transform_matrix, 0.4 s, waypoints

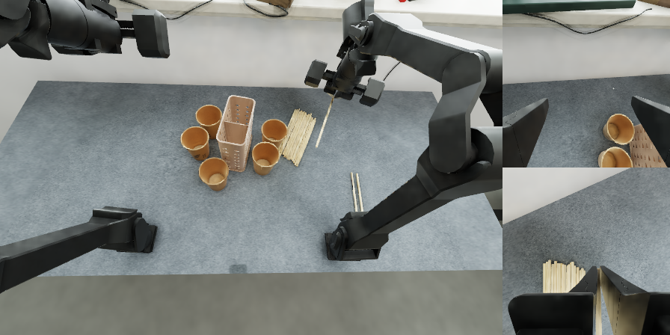R 409 -250 123, 36 -16 -92, -38 -93 1, 2. L 340 222 289, 74 -8 -67, -5 -100 7, 86. Camera -27 -2 546, 41 -3 -91, 4 -100 5
right matrix: 0.853 -0.377 0.360 0.409 -0.342 -0.926 -0.159 -0.250 0.394 0.013 -0.919 0.123; gripper: 0.002
left matrix: 0.669 -0.049 0.742 0.340 0.019 -0.996 -0.083 0.222 0.743 0.069 -0.665 0.289; gripper: 0.086

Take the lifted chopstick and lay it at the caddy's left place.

right matrix: 0.853 -0.377 0.360 0.409 -0.342 -0.926 -0.160 -0.251 0.394 0.013 -0.919 0.123; gripper: 0.000
left matrix: 0.791 -0.157 0.592 0.239 0.118 -0.909 -0.399 0.129 0.601 0.385 -0.701 0.301
